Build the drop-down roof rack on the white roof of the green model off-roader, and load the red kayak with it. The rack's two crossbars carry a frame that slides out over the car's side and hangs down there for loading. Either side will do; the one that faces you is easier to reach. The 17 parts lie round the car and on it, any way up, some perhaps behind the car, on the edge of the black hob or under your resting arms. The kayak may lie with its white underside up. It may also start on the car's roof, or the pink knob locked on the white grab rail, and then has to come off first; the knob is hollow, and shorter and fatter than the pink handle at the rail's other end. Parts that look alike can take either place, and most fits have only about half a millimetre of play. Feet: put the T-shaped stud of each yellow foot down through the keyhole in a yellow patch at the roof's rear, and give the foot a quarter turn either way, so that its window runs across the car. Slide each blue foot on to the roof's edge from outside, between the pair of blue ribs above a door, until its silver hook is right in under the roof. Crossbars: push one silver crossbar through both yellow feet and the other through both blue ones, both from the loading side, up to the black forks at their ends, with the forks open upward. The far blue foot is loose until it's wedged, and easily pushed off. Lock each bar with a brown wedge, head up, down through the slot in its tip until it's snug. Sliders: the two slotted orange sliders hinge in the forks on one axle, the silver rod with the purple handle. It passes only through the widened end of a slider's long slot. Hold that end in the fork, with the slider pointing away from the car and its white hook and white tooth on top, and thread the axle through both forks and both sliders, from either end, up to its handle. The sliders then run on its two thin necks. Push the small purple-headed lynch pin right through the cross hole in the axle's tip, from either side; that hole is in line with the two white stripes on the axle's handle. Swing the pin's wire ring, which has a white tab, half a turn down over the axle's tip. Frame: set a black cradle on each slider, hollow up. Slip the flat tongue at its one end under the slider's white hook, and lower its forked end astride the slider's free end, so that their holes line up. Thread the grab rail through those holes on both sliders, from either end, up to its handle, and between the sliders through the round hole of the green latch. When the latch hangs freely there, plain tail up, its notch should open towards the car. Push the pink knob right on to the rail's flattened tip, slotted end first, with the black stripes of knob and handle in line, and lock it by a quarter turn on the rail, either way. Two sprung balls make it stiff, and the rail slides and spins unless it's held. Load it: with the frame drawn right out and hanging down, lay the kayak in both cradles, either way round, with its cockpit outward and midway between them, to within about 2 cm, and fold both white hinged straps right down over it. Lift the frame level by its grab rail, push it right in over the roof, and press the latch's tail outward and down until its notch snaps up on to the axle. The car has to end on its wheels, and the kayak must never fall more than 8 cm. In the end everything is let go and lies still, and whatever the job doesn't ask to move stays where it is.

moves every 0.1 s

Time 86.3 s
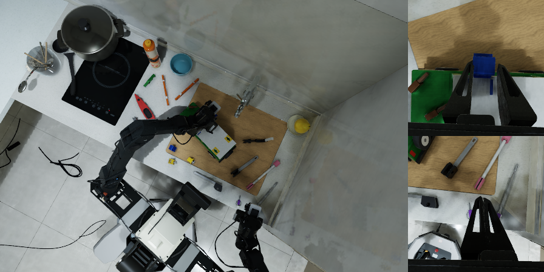C581 R550818229525570566593500464000 L512831326546577544570499428024

L498504500
L498504500
L498504500
L498504500
L499504500
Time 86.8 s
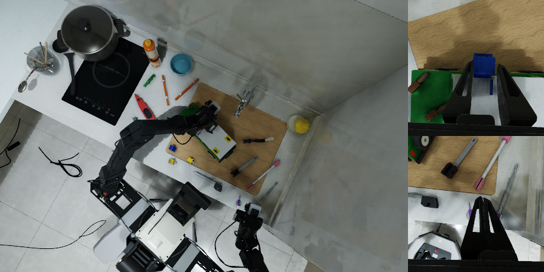C581 R550818229525570566593500464000 L512831326546577544570499428024

L499504500
L499503500
L499503500
L499503500
L499503499
L499503499
L499503499
L499503499
L499503499
L499502499
L499502499
L498500500
L497498500
L496498498
L496498496500499500490
L495498495
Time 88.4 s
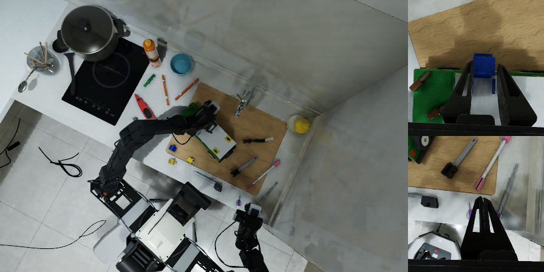C581 R550818229525570566593500464000 L511831326545577545570500429024

L496498494
L497498495
L497498495
L498498496
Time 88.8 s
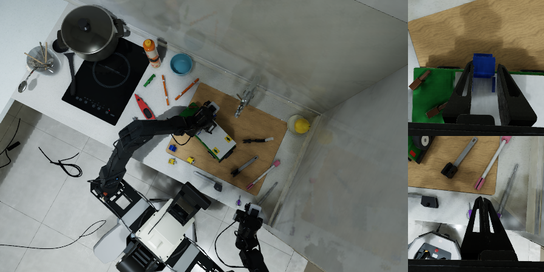C581 R550818229525570566593500464000 L511831326546577545570500429024

L498498496
L498498496
L499498497
L500498499
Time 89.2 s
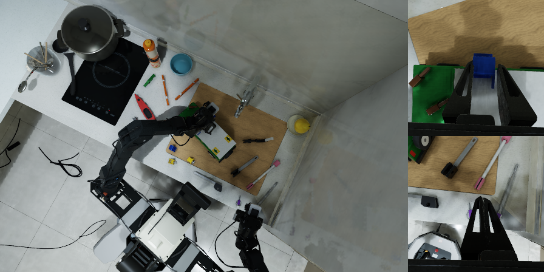C581 R550818229525570566593500464000 L510831325545578544570500429024

hold
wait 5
L498499498
L496499496
L495499495
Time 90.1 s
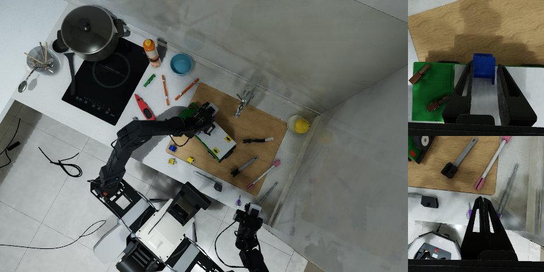C581 R550818229525570566593500464000 L509831324545578544570500429024

L495499495
L497499497
L497499497
L496499496
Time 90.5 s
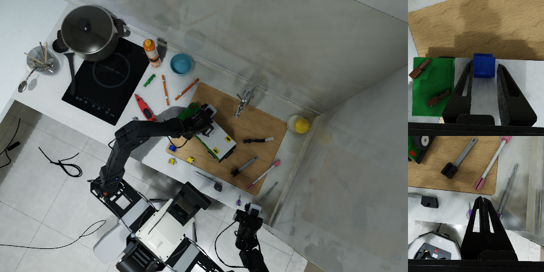C581 R550818229525570566593500464000 L508831323545578544570500429024

L497499497
L499499499
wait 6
L500500500
L501501501
L501500501500500500514
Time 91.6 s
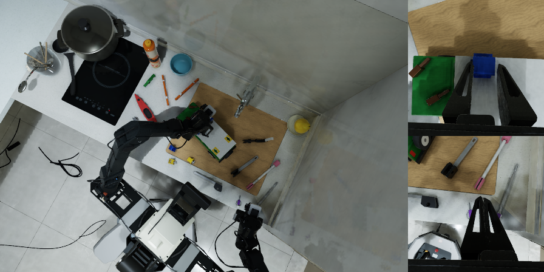C581 R550818229525570566593500464000 L507831322545577544570500429024

L501500501500500500513
L501499501500500499510
L507493505501499495500
L508491505501499495500
